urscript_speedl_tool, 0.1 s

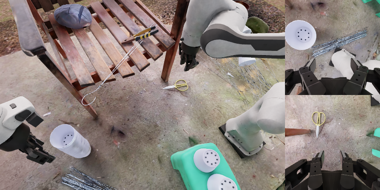R 198 577 473, 4 100 1, 33 -1 -94, 34. L -309 526 81, 20 97 -16, 76 -26 -59, 73. Camera 969, 0 88 48, 100 0 0

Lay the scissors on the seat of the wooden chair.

speedl(in_tool([0.069, 0.007, 0.118, -0.02, 0.04, 0.09]), a=5) # right
rq_move(151) # right
speedl(in_tool([0.000, 0.000, 0.000, 0.00, 0.00, 0.00]), a=5) # left
rq_move(36) # left
